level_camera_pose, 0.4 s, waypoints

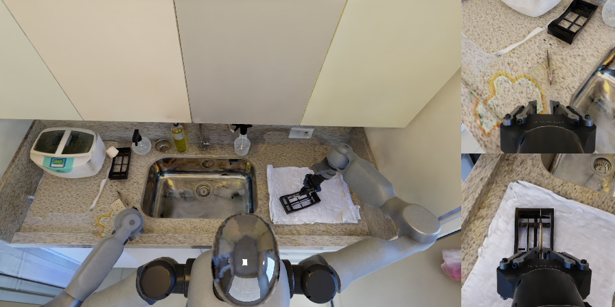R 360 1129 519, -33 93 -13, -35 1 94, 8. L -435 1132 419, -36 83 43, 76 0 65, 25. Camera 1183, 2 83 55, 100 -2 0
R590782380467593487465501594008 L391783355464583543576500565025

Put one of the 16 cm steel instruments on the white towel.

R590777380466593488465500594000 L391783355464583543576500565024
